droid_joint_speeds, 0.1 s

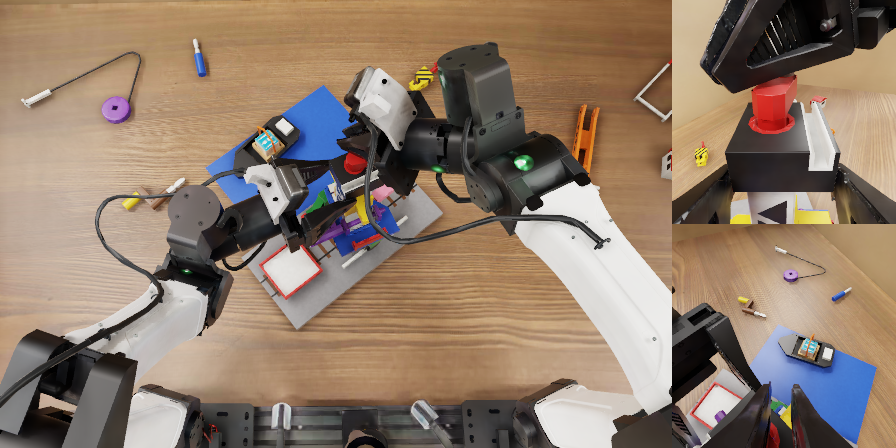R joints 24 85 72 -28 -35 -25, 334 9 278, 34 78 -53, 91 -40 -1, 12. L joints -17 83 23 57 48 1, 298 25 222, 42 -91 -2, -91 -42 2, 51. Camera 29 21 890, 31 1 -95, -1 -100 -1

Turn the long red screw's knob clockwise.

[0.00, -0.01, -0.01, 0.01, -0.01, 0.00, 0.85, 0.00, 0.00, 0.00, 0.00, 0.00, 0.00, 0.49]
